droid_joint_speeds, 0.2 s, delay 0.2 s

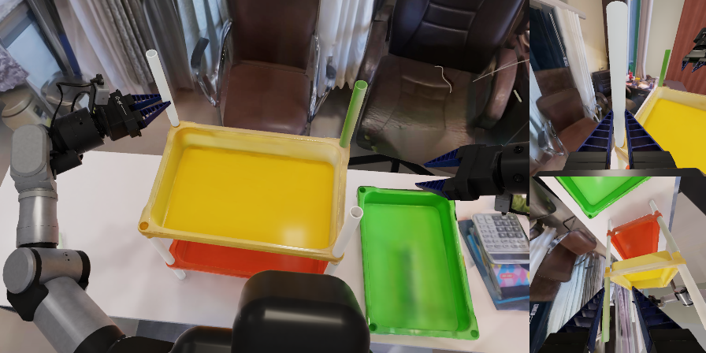R joints 50 -122 -72 -76 -150 79 30, 422 -287 497, 28 58 -77, -90 44 0, 51. L joints -57 67 -17 -47 -33 -70 -13, 576 284 507, 56 -83 0, -83 -56 0, 22. Camera 7 2 1204, 48 5 -87, 8 -100 -1

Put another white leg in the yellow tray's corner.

[0.00, 0.00, 0.00, 0.00, 0.00, 0.00, 0.00, 0.50, 0.04, -0.04, 0.00, 0.03, 0.01, 0.00, 0.07, 1.00]
